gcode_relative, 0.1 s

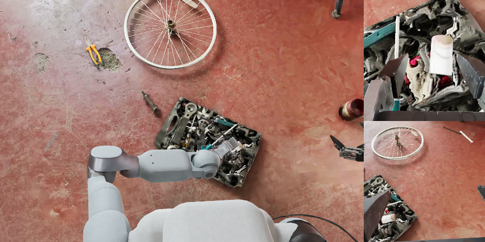R 299 -464 539, 77 28 -58, 35 -94 1, 101. L 331 -183 122, 35 -48 -81, -81 -59 0, 58. Camera 120 47 1452, 24 -1 -97, -5 -100 0

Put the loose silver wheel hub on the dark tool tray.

T2 G91 G1 X38.9 Y21.6 Z-0.5 A-1.2 B-0.7 C8.8 S57.9
